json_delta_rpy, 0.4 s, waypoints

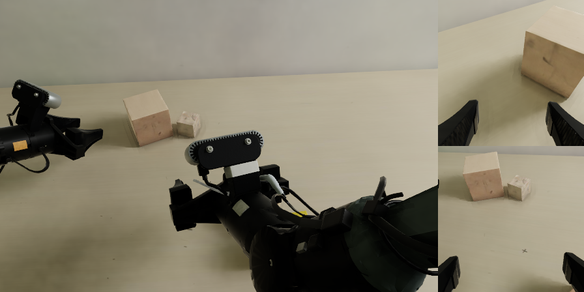R 279 -7 117, 78 34 -53, 33 -94 -11, 99. L 450 260 67, 75 -44 -50, -51 -86 -1, 61. Camera 12 -21 482, 68 1 -73, -1 -100 -2

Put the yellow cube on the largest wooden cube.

{"right": {"position": {"x": -35.5, "y": -68.7, "z": 1.8}, "rotation": {"roll": -3.4, "pitch": 0.1, "yaw": -6.6}, "grip": 1.00}, "left": {"position": {"x": -21.4, "y": 14.5, "z": 11.9}, "rotation": {"roll": -0.5, "pitch": -0.2, "yaw": -0.6}, "grip": 1.00}}
